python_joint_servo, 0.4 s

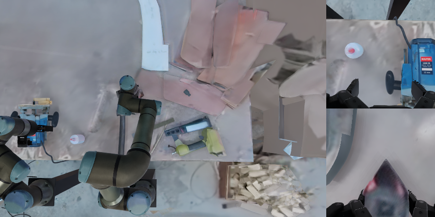R joints 83 -63 105 -133 -91 64, 592 -245 20, 0 0 -100, 94 33 0, 65. L joints 53 -108 118 -101 -90 -37, 365 196 247, 0 0 -100, -1 100 0, 87. Camera 315 -424 1397, 14 0 -99, 1 -100 0
right.servo_j([1.447, -1.091, 1.837, -2.317, -1.583, 1.121])
right.gripper.move(0.065)
left.servo_j([0.923, -1.884, 2.056, -1.756, -1.576, -0.638])
left.gripper.move(0.087)

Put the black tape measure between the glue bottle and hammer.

right.servo_j([1.447, -1.222, 1.752, -2.102, -1.583, 1.121])
right.gripper.move(0.025)
